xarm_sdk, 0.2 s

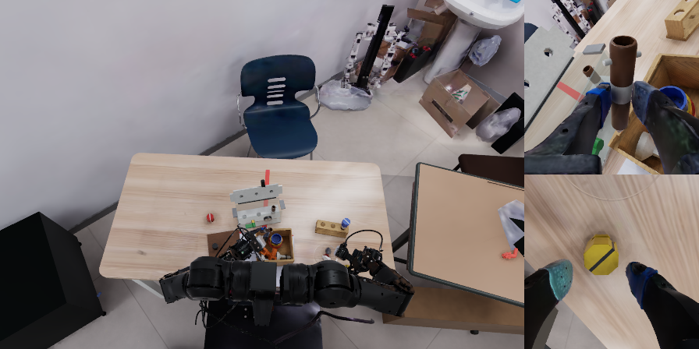R 156 -320 42, 9 16 -98, 87 -49 0, 44. L 259 11 147, 71 -67 -21, -68 -58 -45, 17. Camera -176 15 1324, 50 2 -86, 4 -100 1
right.set_servo_cartesian([155.8, -319.8, 42.2, -179.8, -10.5, 60.6])
right.set_gripper_position(402)
left.set_servo_cartesian([258.6, 11.0, 147.1, -115.2, -60.1, -110.9])
left.set_gripper_position(152)

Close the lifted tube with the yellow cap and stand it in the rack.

right.set_servo_cartesian([157.6, -319.7, 35.6, -180.2, -10.5, 60.2])
right.set_gripper_position(411)
left.set_servo_cartesian([258.3, 10.9, 147.0, -115.3, -60.2, -110.9])
left.set_gripper_position(21)
